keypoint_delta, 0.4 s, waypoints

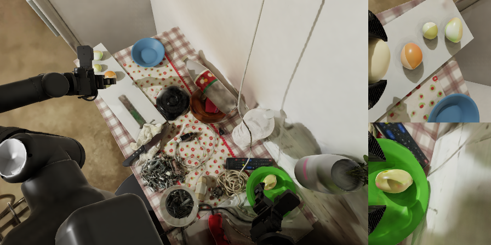R 340 974 -16, 38 80 45, 74 2 -67, 65. L -345 938 447, 0 89 45, 100 -2 4, 58. Camera 1063, 0 96 27, 100 0 0

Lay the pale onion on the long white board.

R500500501502500497495500503 L487573515454499503535496506
